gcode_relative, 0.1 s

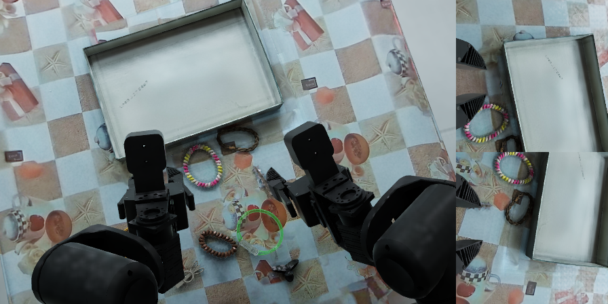R 348 -90 65, 52 18 -83, 29 -96 -3, 40. L 384 111 77, 52 -3 -86, -13 -99 -4, 30. Camera 196 48 1018, 21 -5 -98, -26 -97 0

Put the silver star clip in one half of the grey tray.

T1 G91 G1 X-1.1 Y5.8 Z-3.3 A-0.3 B0.9 C0.1 S38.5
T2 G91 G1 X3.7 Y-3.3 Z-2.8 A-0.4 B0.6 C-0.1 S27.5
